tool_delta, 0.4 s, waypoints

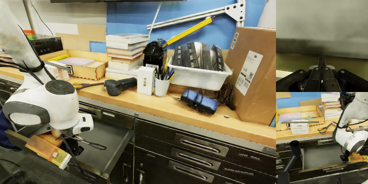R -266 507 373, -17 98 11, 91 20 -36, 0. Camera 329, 2 47 88, 100 -3 0

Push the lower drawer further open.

R500498498501500500501
